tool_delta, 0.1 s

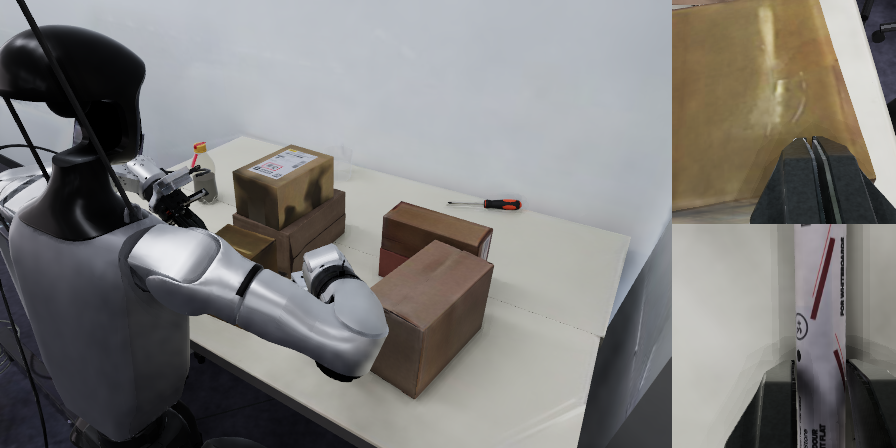R -30 580 595, -15 93 34, 92 1 38, 15. L -219 442 695, 73 46 -51, -60 7 -80, 0. Camera 595, 0 51 86, 100 -1 0

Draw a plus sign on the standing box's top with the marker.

R503501499500501500485 L497500501499499498500
